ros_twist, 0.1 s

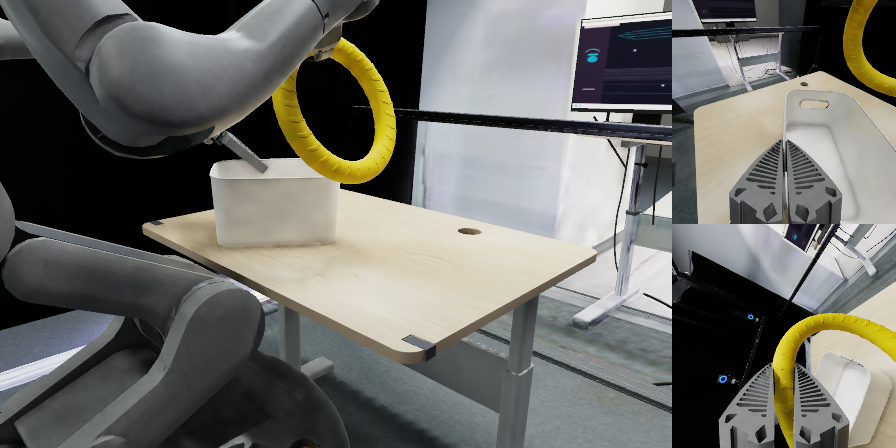R 505 -30 389, 61 75 -26, 12 -41 -90, 35. L 536 192 134, 60 -44 -67, -56 -83 4, 4. Camera -164 -785 353, 66 69 -28, 72 -69 0

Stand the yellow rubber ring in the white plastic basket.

right_twist: {linear: {x: -0.003, y: 0.112, z: 0.056}, angular: {x: 0.45, y: 0.08, z: -0.12}}
right_gripper: {position: 0.000}
left_twist: {linear: {x: 0.000, y: 0.000, z: 0.000}, angular: {x: 0.00, y: 0.00, z: 0.00}}
left_gripper: {position: 0.000}
